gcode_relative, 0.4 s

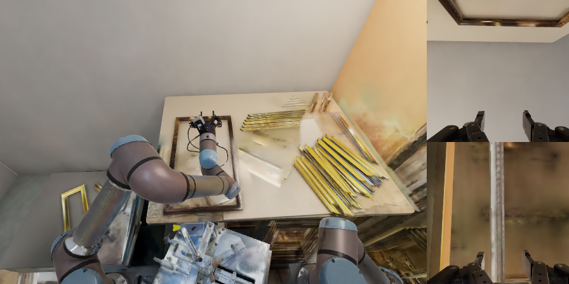R 248 -740 -437, 99 -4 -10, 4 100 0, 56. L 731 1 260, 100 0 0, 0 100 0, 56. Camera -64 -16 940, 66 -1 -75, -3 -100 -2

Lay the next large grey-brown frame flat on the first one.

T1 G91 G1 X14.4 Y-6.0 Z-1.2 A0.0 B0.0 C0.0 S56.0
T2 G91 G1 X0.0 Y0.0 Z0.0 A0.0 B0.0 C0.0 S56.0
